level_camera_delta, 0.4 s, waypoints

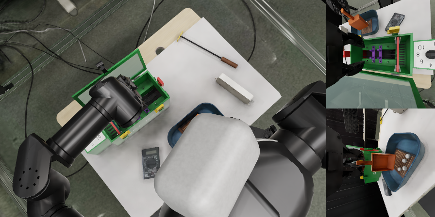R 121 1042 144, -84 47 27, -32 -3 -95, 18. L -89 1039 238, 17 98 14, -61 0 79, 52. Camera 1222, 0 98 19, 100 0 0

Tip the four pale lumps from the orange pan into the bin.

R501461542483532489484 L500500500500500500501
